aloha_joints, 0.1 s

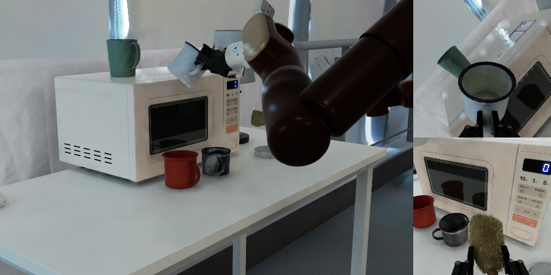R joints 7 52 -31 -105 46 1 -1, 527 -174 142, 84 50 -21, 51 -86 1, 38. L joints -37 43 42 -119 -15 44 7, 580 104 309, 93 -32 -17, -35 -67 -66, 13. Camera -225 1095 407, 61 -76 -21, -78 -62 0
[-0.639, 0.751, 0.734, -2.071, -0.260, 0.767, 0.122, 0.18, 0.121, 0.911, -0.549, -1.829, 0.808, 0.024, -0.009, 0.54]

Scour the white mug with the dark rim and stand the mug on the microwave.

[-0.674, 0.650, 0.607, -2.025, -0.363, 0.868, 0.105, 0.00, 0.111, 0.896, -0.542, -1.749, 0.804, -0.036, 0.006, 0.00]
